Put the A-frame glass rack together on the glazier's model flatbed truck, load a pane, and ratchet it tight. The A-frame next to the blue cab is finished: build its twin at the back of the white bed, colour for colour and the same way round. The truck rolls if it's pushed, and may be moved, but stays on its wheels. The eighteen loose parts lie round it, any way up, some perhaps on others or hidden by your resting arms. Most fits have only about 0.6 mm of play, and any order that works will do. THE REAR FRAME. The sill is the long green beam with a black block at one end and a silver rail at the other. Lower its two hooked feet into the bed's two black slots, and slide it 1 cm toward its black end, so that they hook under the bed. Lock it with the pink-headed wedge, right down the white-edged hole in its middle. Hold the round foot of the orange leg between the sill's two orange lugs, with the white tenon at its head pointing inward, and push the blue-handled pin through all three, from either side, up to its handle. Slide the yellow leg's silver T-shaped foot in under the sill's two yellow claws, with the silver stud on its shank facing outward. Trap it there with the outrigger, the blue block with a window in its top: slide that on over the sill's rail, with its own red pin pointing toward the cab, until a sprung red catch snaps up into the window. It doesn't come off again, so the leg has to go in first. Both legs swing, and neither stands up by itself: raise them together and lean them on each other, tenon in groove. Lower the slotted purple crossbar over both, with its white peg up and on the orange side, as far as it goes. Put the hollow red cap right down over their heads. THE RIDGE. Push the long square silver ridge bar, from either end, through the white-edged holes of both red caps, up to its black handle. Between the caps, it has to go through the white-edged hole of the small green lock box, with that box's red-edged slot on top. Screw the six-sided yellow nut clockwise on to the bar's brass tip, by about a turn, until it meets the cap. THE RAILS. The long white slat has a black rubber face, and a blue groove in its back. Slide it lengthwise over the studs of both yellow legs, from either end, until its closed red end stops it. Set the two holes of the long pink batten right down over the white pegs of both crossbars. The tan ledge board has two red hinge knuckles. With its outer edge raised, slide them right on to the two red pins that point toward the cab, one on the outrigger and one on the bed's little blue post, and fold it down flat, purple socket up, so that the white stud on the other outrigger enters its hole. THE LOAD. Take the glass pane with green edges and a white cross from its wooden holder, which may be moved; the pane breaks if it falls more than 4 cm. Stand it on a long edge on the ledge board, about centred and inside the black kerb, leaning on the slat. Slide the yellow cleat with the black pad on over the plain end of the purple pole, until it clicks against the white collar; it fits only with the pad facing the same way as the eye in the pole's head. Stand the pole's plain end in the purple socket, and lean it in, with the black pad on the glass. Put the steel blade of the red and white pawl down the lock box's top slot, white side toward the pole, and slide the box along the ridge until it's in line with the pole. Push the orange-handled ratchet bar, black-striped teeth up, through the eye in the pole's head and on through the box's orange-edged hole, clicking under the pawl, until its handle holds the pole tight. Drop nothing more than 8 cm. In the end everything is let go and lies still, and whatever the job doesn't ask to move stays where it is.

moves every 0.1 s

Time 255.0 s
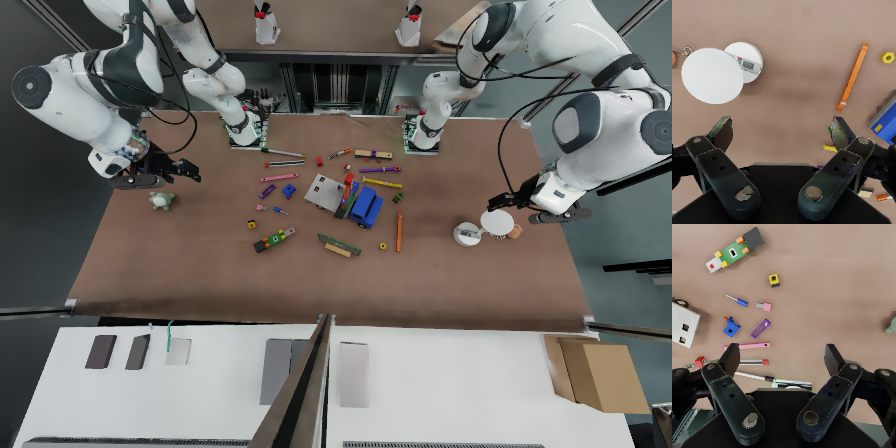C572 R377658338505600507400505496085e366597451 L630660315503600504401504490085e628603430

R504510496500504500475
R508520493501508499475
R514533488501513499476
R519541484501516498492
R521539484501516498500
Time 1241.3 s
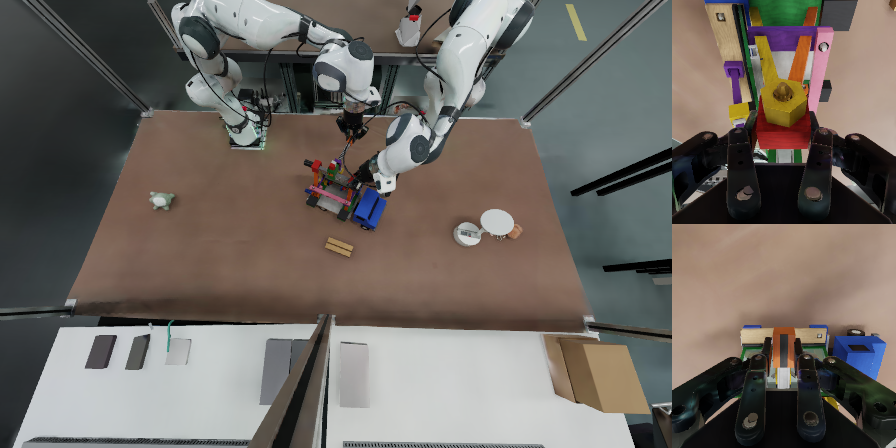C572 R515693407500600501589500455022e403608448 L514698361455587521456499410041e609601440

R494499490
R493499490
R493499490
R492498490
R492498490500497500490
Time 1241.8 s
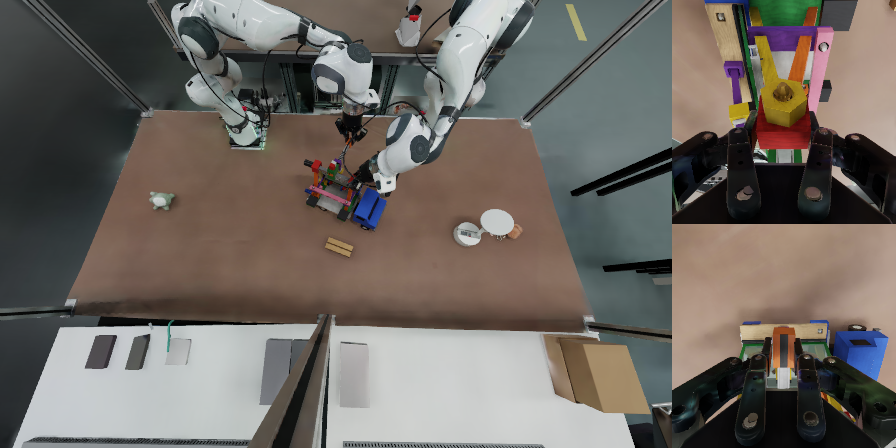C572 R514693405500600500589500454022e403608447 L514698361455587521456499410041e609601440

R492498491500497500490
R492498491500496500490
R493498494500496500490
R494498495500497500490
R495498497500497500490
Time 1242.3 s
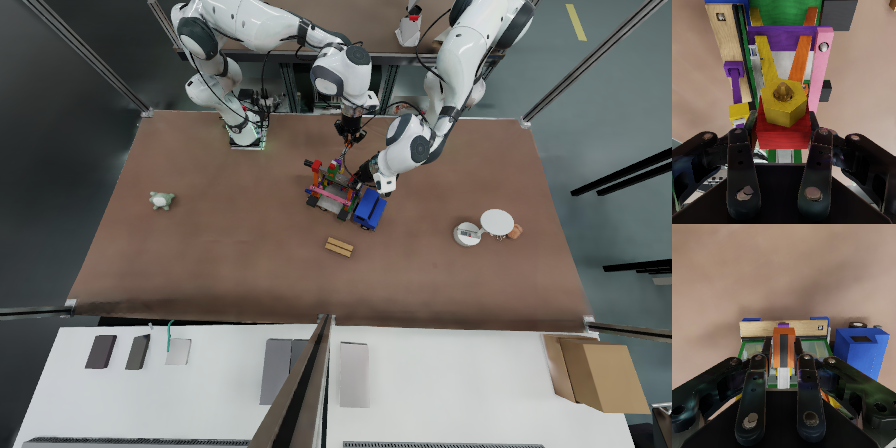C572 R513693403500600500589500454022e402608447 L514698361455587521456500410041e609601440

R495498497500497500490
R495498497500497500490
R495498497500497500490
R495498498
R496498499
R496498501
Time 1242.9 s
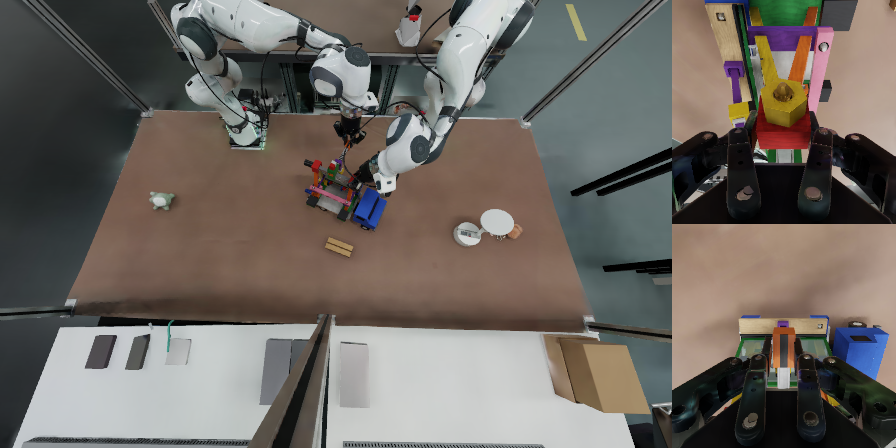C572 R513693402500600500590500456022e402608447 L514698361455587521456500410041e609601440

R497498502
R497498503
R497498503
R497499503
R497500502
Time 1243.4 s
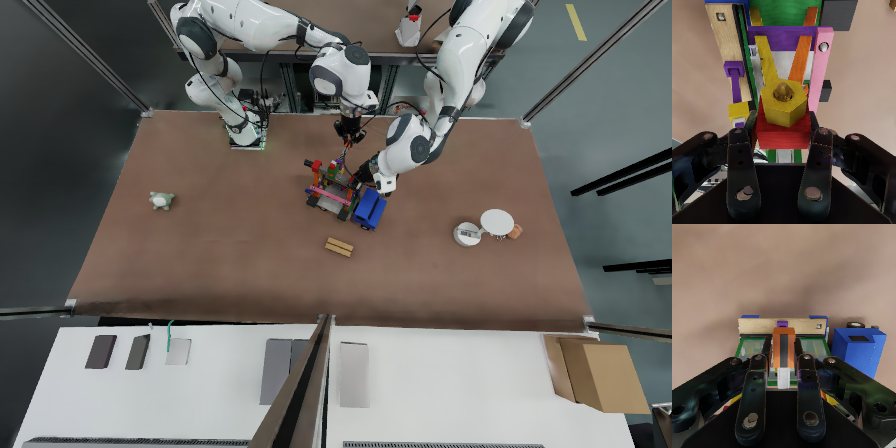C572 R513692402500600500590500457022e402608447 L514698361455587521456500410041e609601440

R496501502
R497501501
R498501501
hold
hold
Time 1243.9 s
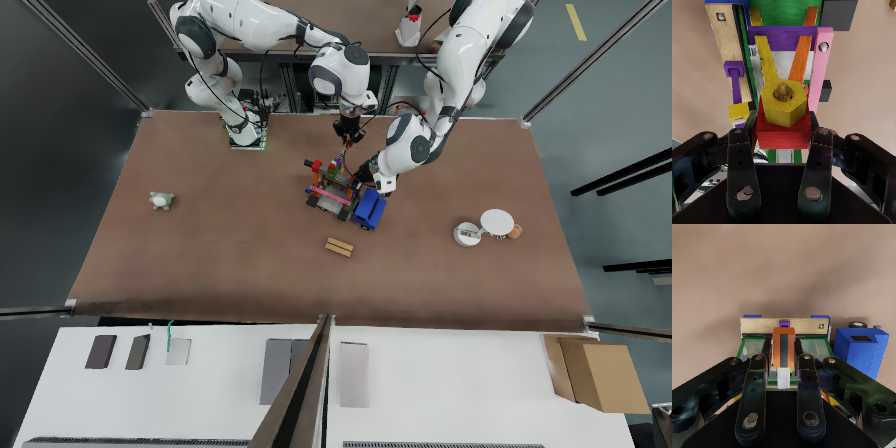C572 R512692402500600500590500457022e401607447 L514698361455587521456500410041e609601440

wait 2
R501500499
R501500498
R500500497
R499501496
R499501496
R498501496
R498500496
R498499496
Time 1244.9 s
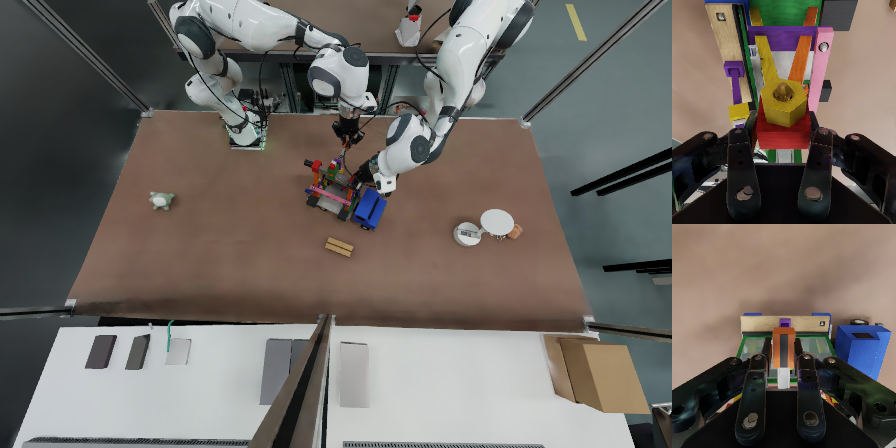C572 R511692401500600500590500456022e401607447 L514698361455587521456500410041e609601440

R498499495
R498498495
R498499494
R498499493
R498500493
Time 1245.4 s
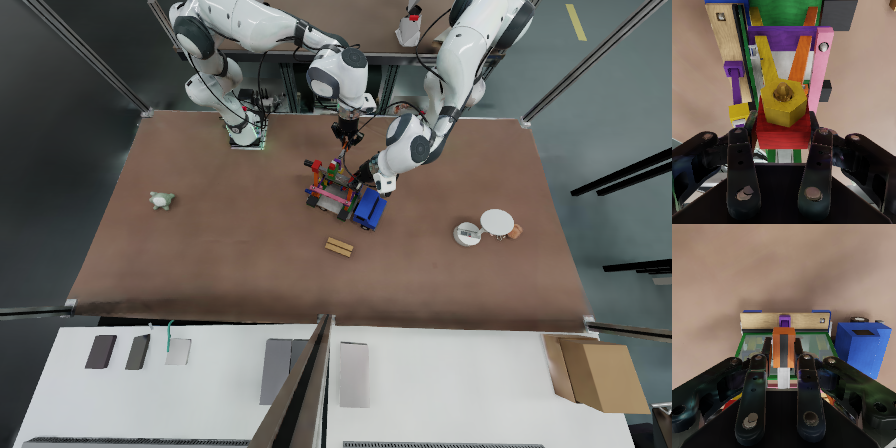C572 R510692399500600500590500456022e401607446 L514698361455587521456500410041e609601440

R498501492
R498501493
R498501493
R497501493
R496501493
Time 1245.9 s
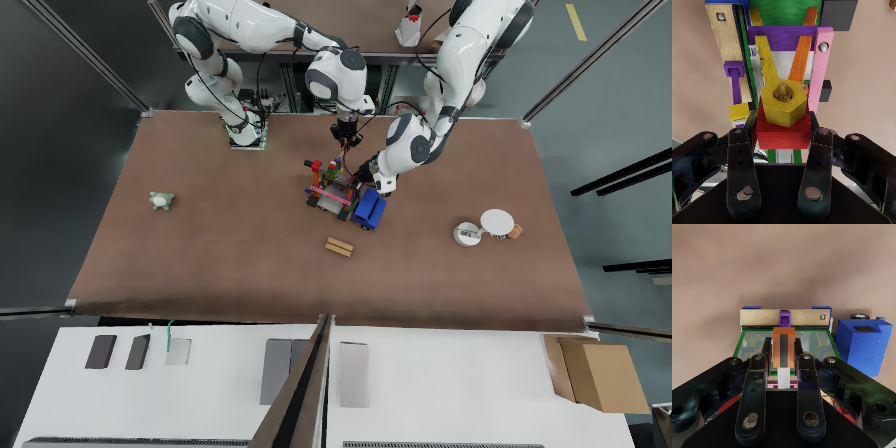C572 R509692397500600500590500456022e400607446 L514698361455587521456500410041e609601440

R496501492
R497500491
R497500490
R497499489
R498499492
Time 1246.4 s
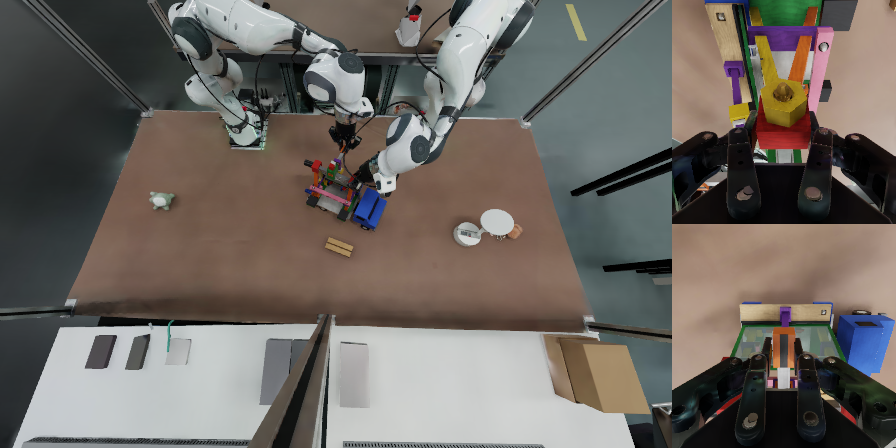C572 R508692395500600500590500456022e400607445 L514698361455587521456500410041e609601440

R498499491
R498499491
R498499491
R497500489
R497500489
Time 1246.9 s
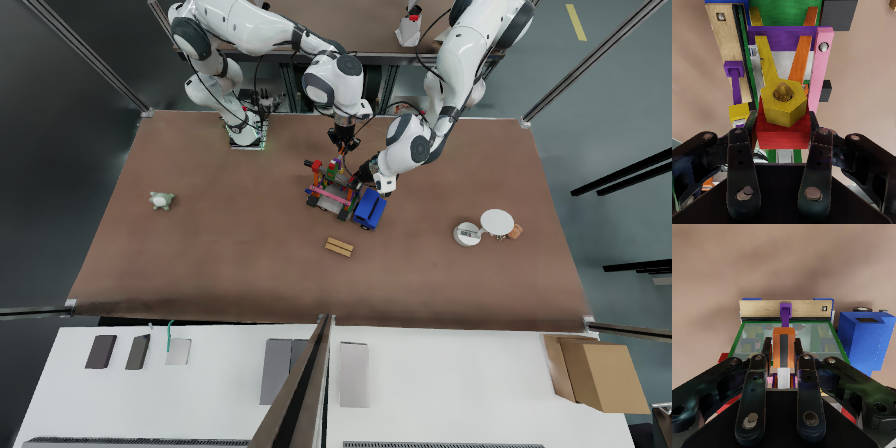C572 R507693392499600500590500456022e400607445 L514698361455587521456500410041e609601440

R498500489
R498500489
R497499489
R498499490
R498499489
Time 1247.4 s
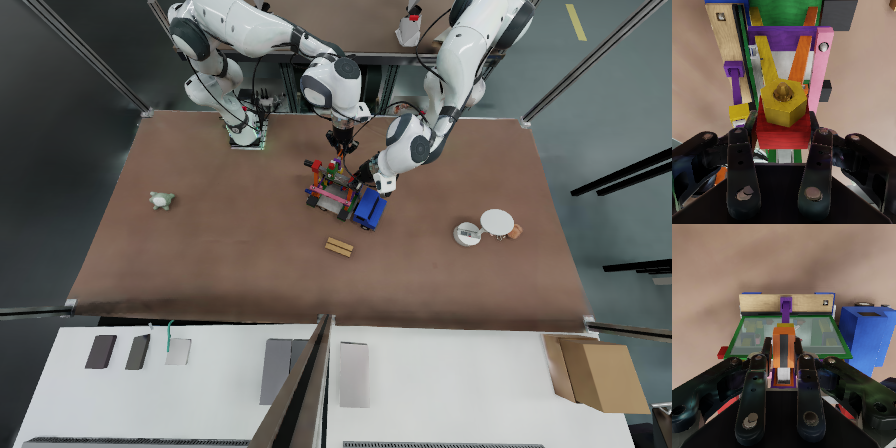C572 R505693390499600500590501456022e399607444 L514698361455587521456500410041e609601440

R498499489
R499499491
R500499493
R502499495
R502499496
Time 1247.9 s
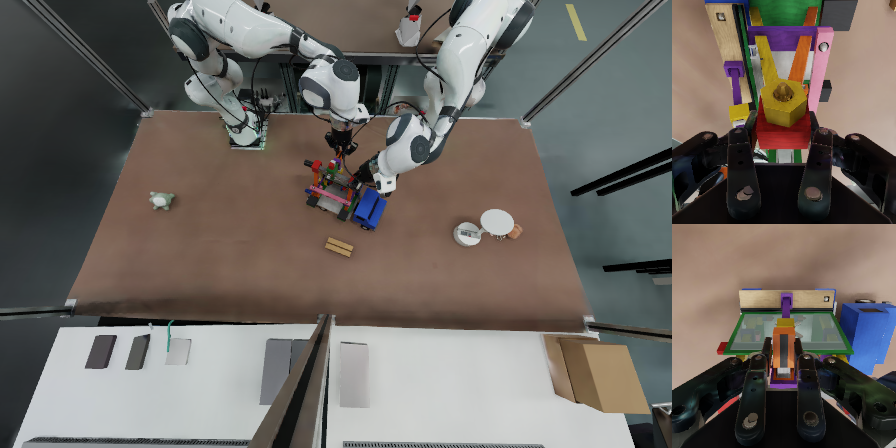C572 R504693388499600500590501456022e399607444 L514698361455587521456500410041e609601440

R502499496
R503499498
R504499499
R505499501
R505499501
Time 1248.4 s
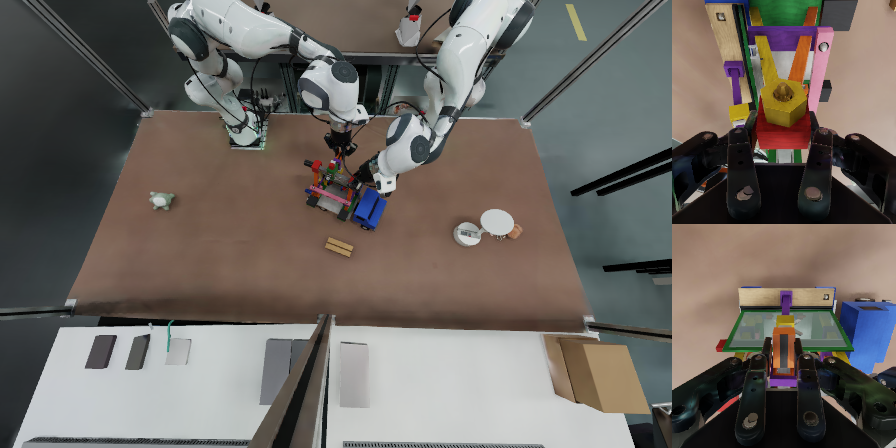C572 R504692387500600500590500456022e399607444 L514698361455587521456500410041e609601440

R504499501
R503500501
R503500500
R503500500
R503500500
R503500500
R502500500
R502500500
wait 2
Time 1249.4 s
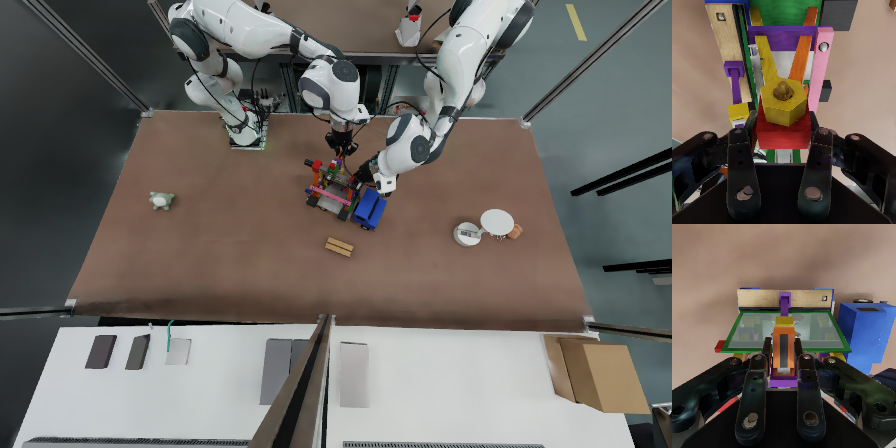C572 R504692387500600500590500456022e399608444 L514698361455587521456500410041e609601440

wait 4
R498500499
R497500497
R497500496
R496500494
R494500492
R493500491
R492500489
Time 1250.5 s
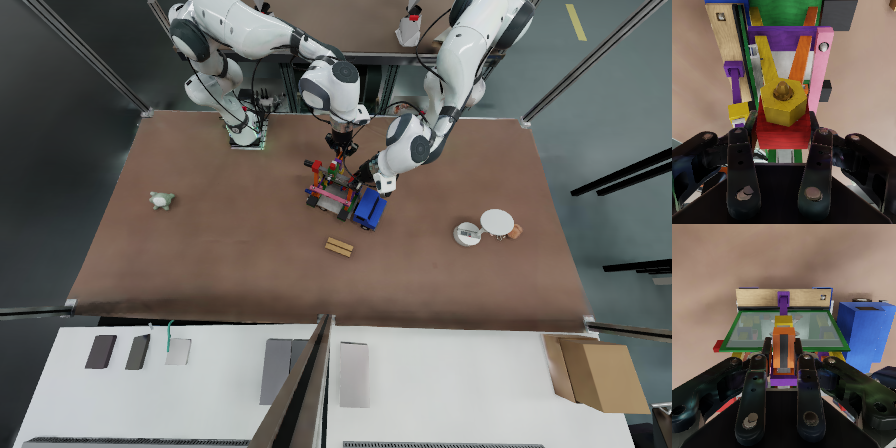C572 R505692386500600500590500456022e400608443 L514698361455587521456500410041e609601440

R492500488
R491500487
R490500486
R489500485
R488500482
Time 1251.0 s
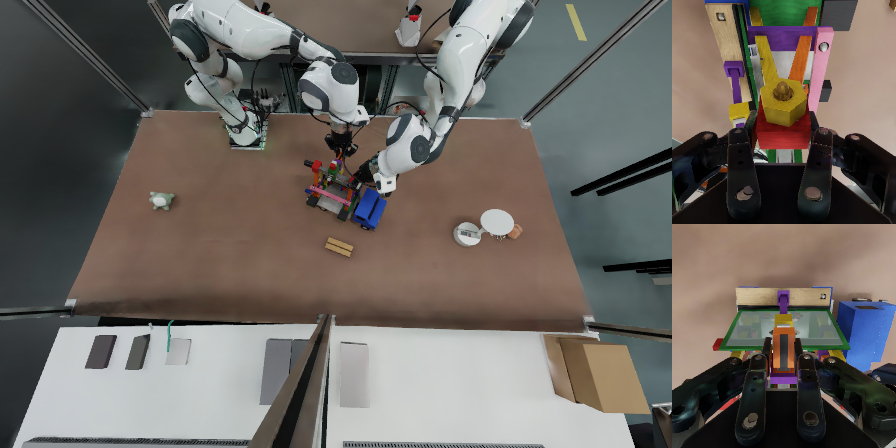C572 R504692386501600501590500456022e399608443 L514698361455587521456500410041e609601440

R488501483
R489501483
R489501483
R489501483
R489501483
R489501483
R488501483
R488501483
R487501481 L500500501
R486501479 L501500502
R485501477 L501500503
R484502475 L502500505
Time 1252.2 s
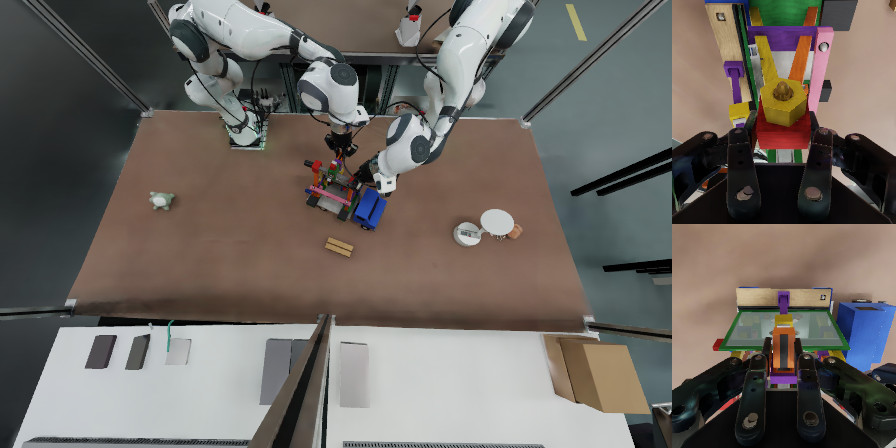C572 R504692385501600502590500457022e399608443 L514698361455587521456500410041e609601440

R483502473 L502500506
R481502471 L503500507
R480502469 L503500508
R478503468497501502490 L502500509
R478503468497501502490 L502500509
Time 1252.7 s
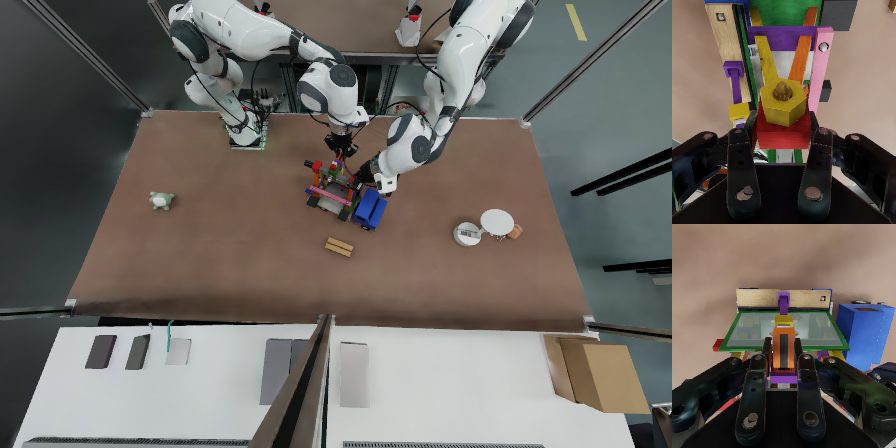C572 R505692385502600503590499457022e399608443 L515698361455587521456499410041e610601440

R478503468497501502490 L502500509
R478503468497501502490 L502500509
R478503468497501502490 L502500509
R478503468496501502490 L502500509
R478503468496501502490 L502500509
R478503468496501502490 L502500510
R478503468496501502490 L502500510
R478503468496501502490 L502500510
R478503468496501502490 L502500510
R479504469495501503490 L501500509
R479505470495501503490 L501500509
R480505471494501504490 L501500508
R481506472493501504490 L501500508
R482507472493501504490 L500500507
R482507473492501505490 L500500507
R483508474491501505490 L500500506
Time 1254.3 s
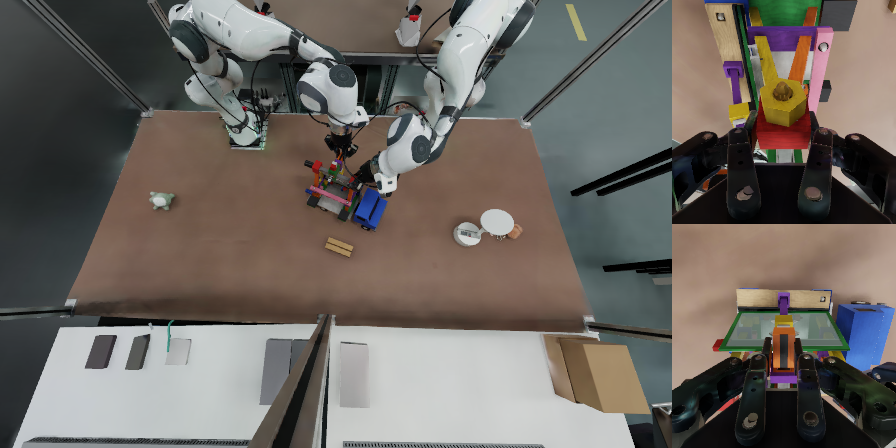C572 R505692385502600503590499457022e399608443 L515698361455587521456499410041e610601440

R484509475491501505490 L500500506
R484509475490502505490 L499500505
R485509476490502505490 L499500505
R485509476491502505490 L499500505
R485509476492502504490 L499500505
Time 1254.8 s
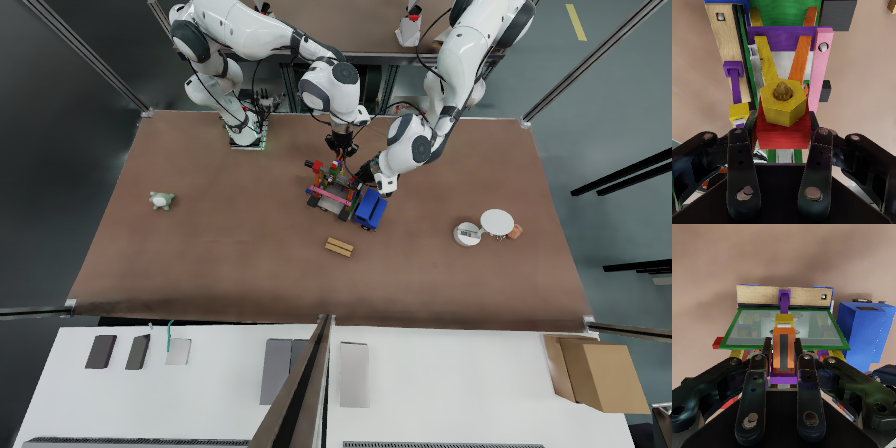C572 R505692385500600500591500459022e400608443 L515698361455587521456499410041e610601440

R484508476492502504490 L499500505
R484508476493503503490 L499500505
R484508476493503503490 L499500505
R484508476493503503490 L498500505
R484508476493503503490 L498500505
R484508476493503503490 L498500505
R484508476493502503490 L498500505
R484508476493502503490 L498500505
R488509479493502503490 L498500504
R492510483494502503490 L498500503
R494511487494502503490 L497500503
R496512491495503502490 L497500502
R497512493495503502490 L497500502
R498511495495502502490 L497500502
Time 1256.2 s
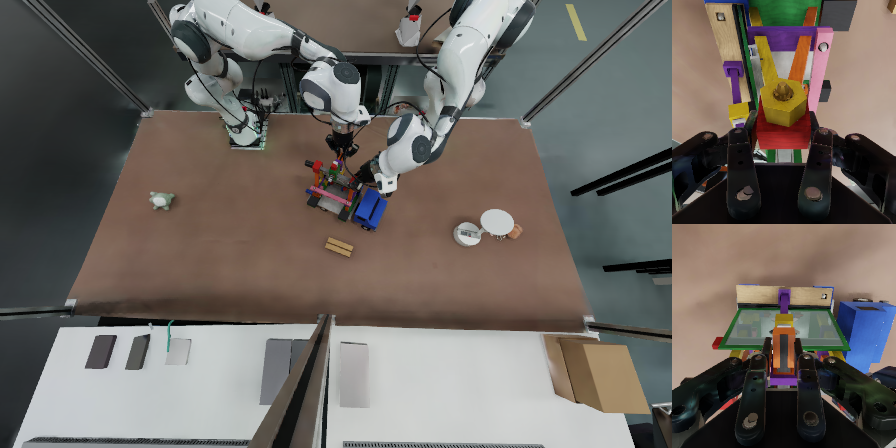C572 R505693385500600499591500458022e400608443 L515698361455587521456499410041e610601440

R498512496495502502490 L497500502
R498512496496502502490 L497500502
R497512494496502502490 L497500502
R496513492496502502490 L497500502
R494513489496502502490 L497500502
R493513487495502502490 L497500502
R493513487495502502490 L497500502
R491513485495502502490 L497500503
R490513482494502502490 L498500503
R490513482494502502490 L498500503
R488514480494502503490 L498500504
R487514477494502503490 L498500504
R487514477494502503490 L498500504
R487514478494502503490 L498500504
R487514478494502503490 L498500504
R487514478494502503490 L498500504
R487514478494502503490 L498500504
R487514478494502503490 L498500504
R487514478494502503490 L498500504
R487514478494502503490 L498500504
R487514478494502503490 L498500504
R487514478494502503490 L498500504
R487514478494502503490 L498500504
R486514476493498503490 L498500505
R485515475493495503490 L499500506
